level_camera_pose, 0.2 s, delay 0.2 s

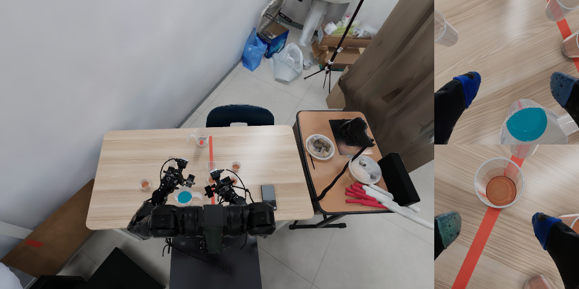R 12 1201 446, -26 82 51, 89 0 45, 70. L -144 1139 475, 22 82 52, 92 0 -39, 70. Camera 1276, 2 87 50, 100 -2 0
R503800361474582551589500545070 L464785369522582552592500461070

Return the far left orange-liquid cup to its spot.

R510795358474582552589500545070
